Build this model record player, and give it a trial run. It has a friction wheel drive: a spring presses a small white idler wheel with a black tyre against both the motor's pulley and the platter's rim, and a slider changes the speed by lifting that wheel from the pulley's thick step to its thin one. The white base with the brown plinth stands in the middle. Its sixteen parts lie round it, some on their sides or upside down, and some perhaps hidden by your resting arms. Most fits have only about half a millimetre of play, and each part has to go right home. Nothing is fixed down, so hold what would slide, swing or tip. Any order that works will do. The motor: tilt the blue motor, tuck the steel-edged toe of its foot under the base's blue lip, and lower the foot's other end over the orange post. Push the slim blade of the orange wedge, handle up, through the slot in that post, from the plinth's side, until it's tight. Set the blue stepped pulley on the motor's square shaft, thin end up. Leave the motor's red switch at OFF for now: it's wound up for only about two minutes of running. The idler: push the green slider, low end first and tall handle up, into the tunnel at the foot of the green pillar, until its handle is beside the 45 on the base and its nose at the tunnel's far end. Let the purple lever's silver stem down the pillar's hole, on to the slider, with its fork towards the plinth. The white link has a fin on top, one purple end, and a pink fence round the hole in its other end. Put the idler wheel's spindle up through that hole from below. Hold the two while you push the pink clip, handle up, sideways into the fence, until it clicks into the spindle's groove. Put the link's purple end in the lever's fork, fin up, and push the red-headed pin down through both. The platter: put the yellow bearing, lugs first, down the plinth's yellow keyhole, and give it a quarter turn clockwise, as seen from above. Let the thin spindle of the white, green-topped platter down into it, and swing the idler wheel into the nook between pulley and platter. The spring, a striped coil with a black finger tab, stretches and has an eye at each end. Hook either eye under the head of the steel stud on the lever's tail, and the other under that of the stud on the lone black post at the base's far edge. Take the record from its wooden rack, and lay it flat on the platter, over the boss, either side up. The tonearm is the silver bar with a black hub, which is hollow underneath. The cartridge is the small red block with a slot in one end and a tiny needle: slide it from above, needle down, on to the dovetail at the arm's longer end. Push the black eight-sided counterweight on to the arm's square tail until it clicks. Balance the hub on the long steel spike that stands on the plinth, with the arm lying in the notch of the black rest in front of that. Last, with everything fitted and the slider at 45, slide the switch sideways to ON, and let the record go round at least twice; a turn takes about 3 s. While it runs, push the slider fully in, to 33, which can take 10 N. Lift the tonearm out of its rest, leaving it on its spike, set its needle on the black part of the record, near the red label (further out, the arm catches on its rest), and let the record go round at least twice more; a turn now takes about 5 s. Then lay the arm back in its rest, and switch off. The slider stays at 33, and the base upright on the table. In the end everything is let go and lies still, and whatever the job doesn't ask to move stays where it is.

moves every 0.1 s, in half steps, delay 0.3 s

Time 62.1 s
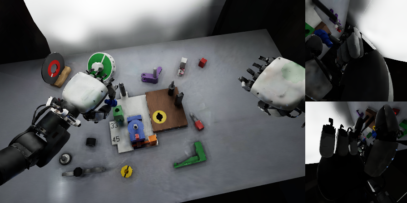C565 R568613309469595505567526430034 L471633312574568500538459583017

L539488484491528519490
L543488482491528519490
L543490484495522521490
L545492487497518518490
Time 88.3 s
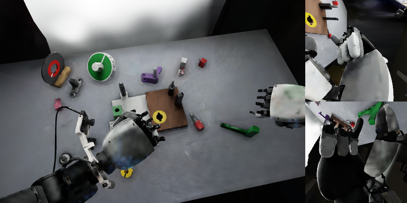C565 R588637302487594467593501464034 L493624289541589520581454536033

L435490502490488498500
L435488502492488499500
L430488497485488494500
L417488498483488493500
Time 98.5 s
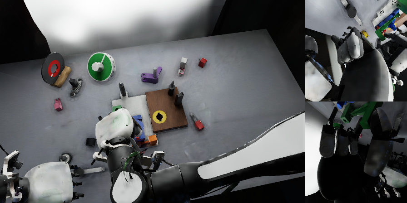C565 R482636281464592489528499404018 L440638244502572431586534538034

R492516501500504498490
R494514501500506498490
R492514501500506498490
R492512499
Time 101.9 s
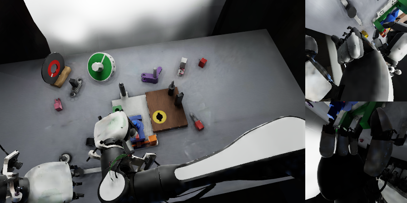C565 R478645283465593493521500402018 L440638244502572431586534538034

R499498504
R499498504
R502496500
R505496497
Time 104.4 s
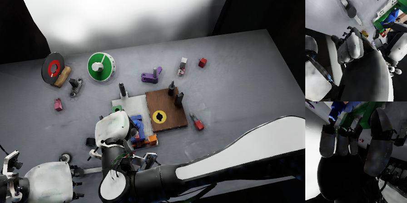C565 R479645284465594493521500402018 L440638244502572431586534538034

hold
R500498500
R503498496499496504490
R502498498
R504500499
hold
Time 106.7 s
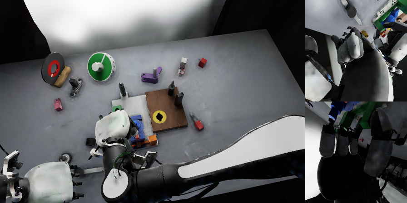C565 R479645284464593492522500402018 L440638244502572431586534538034

R500500514
R498500514
R496500514
R496500512
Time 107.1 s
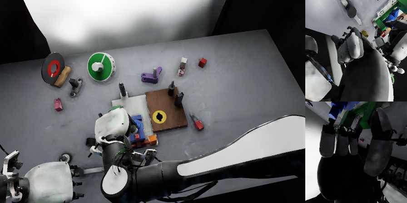C565 R478645286464593492523501403018 L440638244502572431586534538034

R494500511
R492500511
R495500507
R497500508
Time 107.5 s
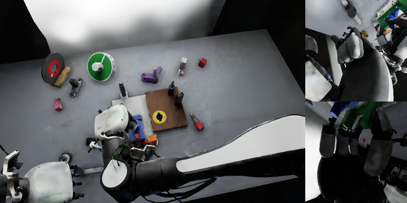C565 R478645288464593492523501403018 L440638244502572431586534538034

R497502510
R496502512
R499502508
R500500500
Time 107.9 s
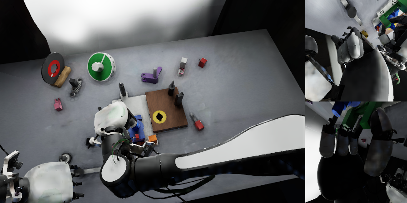C565 R477645291464593492522501403018 L440638244502572431586534538034

R500500500
hold
hold
hold
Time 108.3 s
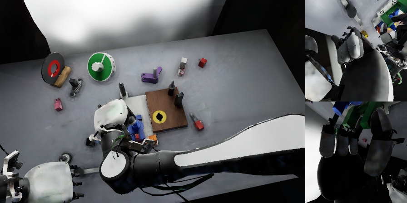C565 R477645292464593492522501403018 L440638244502572431586534538034

hold
R500500500500500500519
R500500500500500500519
R500500500500500500515
R500500500500500500509
R500500500502500500506
R500500500502500500505
R500500498500500500505
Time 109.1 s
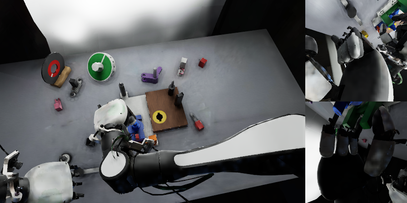C565 R477645292464593492522500403024 L440638244502572431586534538034

R500500500500500500505
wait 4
R500484500 L486486524507488493500
R502468500 L475472547514478486500
R500470500 L469478534509482493500
R504456513501506504500 L456478536509482497500
R511440520501512506500 L466470549514476488500
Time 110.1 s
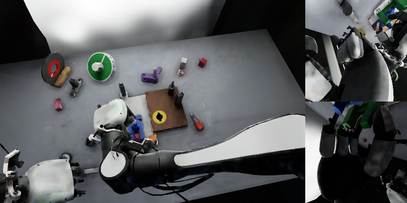C565 R477645292464593492523501403026 L442637245507573432586530540034

R524444544504520511500 L468466554516476486500
R530456565506526515500 L459472546514478490500
R533476560504524513500 L468478536511482494500
R539486565502526510500 L471480532509484493500
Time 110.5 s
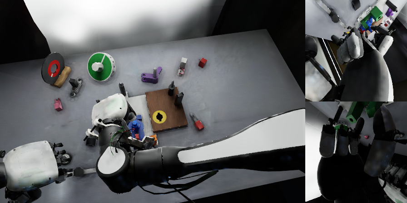C565 R477636293461592493519501402026 L438631256526577443580515558034

R538490569502528512500 L474476539512482490500
R533492560502524510500 L476478535510484489500
R537494562504524511500 L473480534509484491500
R536494566504526515500 L474476539512482490500
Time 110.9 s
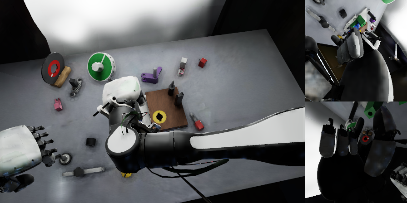C565 R482631304451587503503504400026 L433625264540579454572504569034

R534494558502522510500 L475480533509484491500
R539496563502524510496 L477482533509484491500
R536494568504526515500 L478478539512482490500
R531496559504522511500 L479482533509484491500
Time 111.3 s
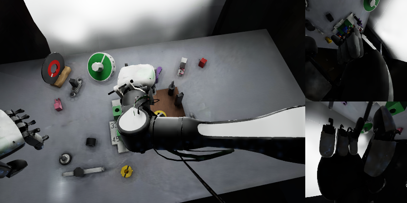C565 R487631313445583511488505401026 L429620271551579466563493578034

R533496562502524510500 L476480535509484491500
R532498566502526514500 L477476543512482488500
R528498555502522512500 L480480535511484492500
R530498555502522510500 L490494515505494497500
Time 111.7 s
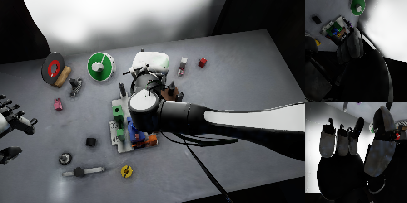C565 R494630326441578523470505405026 L425615279562576480550481585034

R528498557502522512500
R526498555502520510500 L500504500
R517498535501512506500
R510498526501510506500
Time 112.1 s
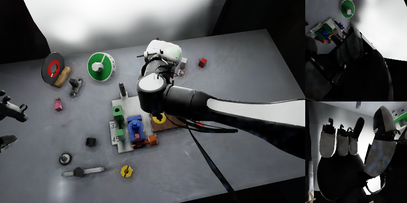C565 R500630338439572534455504411026 L422612285567574490541474587035

R508498526501510508500
R506500525501510506500
R509498524501510504500
R507498517501508504500
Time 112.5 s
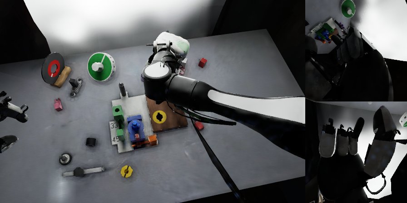C565 R504629345439568541446502416026 L422612285567574490542474587035

R504498513501506504500
R504500513499504504500
R504500515499504504500
R504498515501506504500
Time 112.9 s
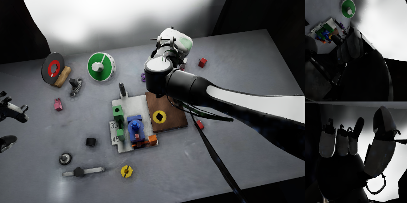C565 R506629349440566545441501419026 L422612285567574490542474587035

R502498510
hold
hold
hold
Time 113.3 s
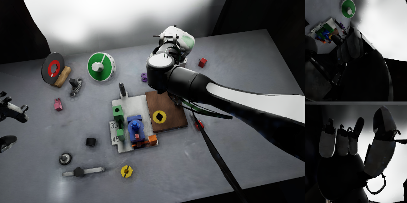C565 R507629351440565547438500421026 L422612285567574490542474587035

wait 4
R492522489
R485544479
R487538482
R491544480
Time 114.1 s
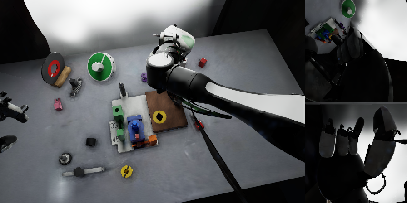C565 R507629352440564548438500422026 L422612285567574490542474587035

R494538485
R496536487
R499534492
R501530494
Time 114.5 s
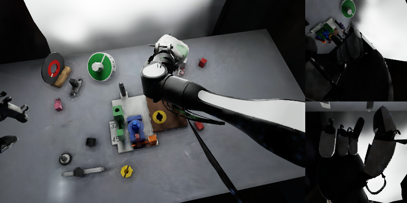C565 R503635349438563547439499421026 L422612285567574490542474587035

R503524496
R502522498
R502520498
R502520498
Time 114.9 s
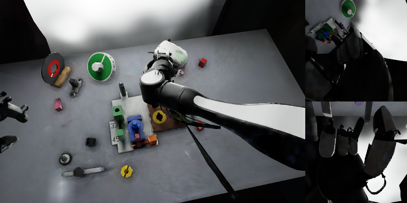C565 R503640348439563548438499422026 L422612285567574490542474587035

R502520498
R502514498
R502508498
R502504498
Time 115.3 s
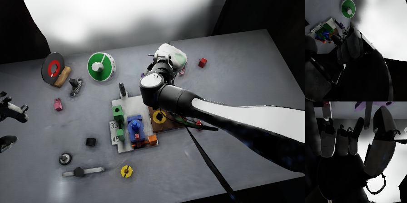C565 R503643348439563548438499422026 L422612285567574490542474587035

R502504498498498500475
R502504498498500500475
R502502500498500500486
R500502500500500498494
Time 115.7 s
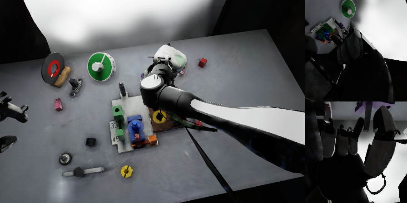C565 R503645348439563548438499421021 L422612285567574490542474587035

R502500500500500500494
R502500500500500500494
hold
hold
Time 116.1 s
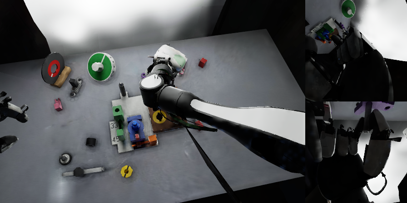C565 R503645348439563547438499421010 L422612285567574490542474587035

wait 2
R500476500
R498450500
R490448488506496489494
R484450485513492480494
R479466477516488472494
R476478470517488470494
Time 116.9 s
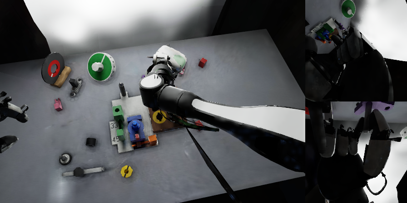C565 R503643346440566545439500420010 L422612285567574490542474587035

R471482465517486468494
R471482463517486468494
R473482466517486468494
R475482466517486468494
